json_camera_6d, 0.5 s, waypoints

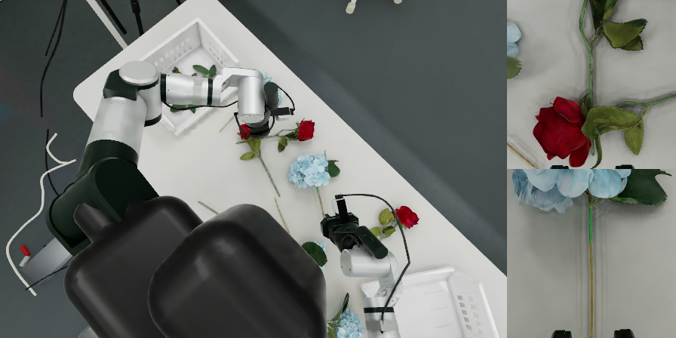R 261 159 921, -11 -32 94, 98 -21 4, 23. L 17 -144 941, 11 17 98, 18 97 -19, 24. Camera 1056, 0 -18 -98
{"right": {"position": [0.261, 0.159, 0.921], "rotation": [-0.184, -0.924, -0.336, 0.977, -0.210, 0.043], "gripper": 0.023}, "left": {"position": [0.017, -0.144, 0.941], "rotation": [0.978, -0.197, -0.074, 0.180, 0.965, -0.190], "gripper": 0.024}}

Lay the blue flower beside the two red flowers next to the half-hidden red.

{"right": {"position": [0.249, 0.126, 1.025], "rotation": [-0.168, -0.930, -0.327, 0.982, -0.188, 0.033], "gripper": 0.024}, "left": {"position": [0.017, -0.144, 0.941], "rotation": [0.977, -0.198, -0.075, 0.181, 0.965, -0.190], "gripper": 0.024}}
